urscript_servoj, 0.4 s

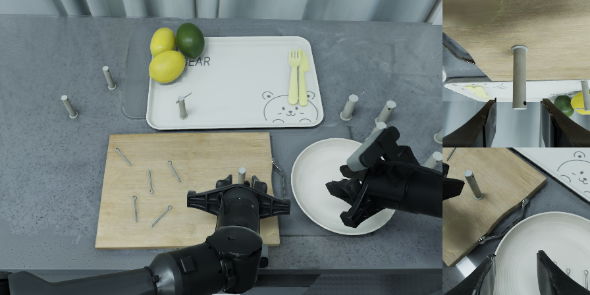R joints 3 69 -53 43 52 -65, 288 -166 135, 45 54 -71, 75 -66 -2, 31. L joints -66 98 -70 58 54 85, 299 -11 89, 76 -6 -64, 6 100 -2, 31. Camera 5 11 705, 51 2 -86, 3 -100 -1
servoj([0.0550, 1.2121, -0.9214, 0.7426, 0.9158, -1.1423]) # right
rq_move(175) # right
servoj([-1.1518, 1.7068, -1.2184, 1.0101, 0.9351, 1.4772]) # left
rq_move(177) # left

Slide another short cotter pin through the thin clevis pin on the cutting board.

servoj([0.0972, 1.2937, -1.0148, 0.6001, 0.9692, -0.9614]) # right
rq_move(176) # right
servoj([-1.1742, 1.6156, -1.2154, 0.8742, 1.0375, 1.4996]) # left
rq_move(174) # left
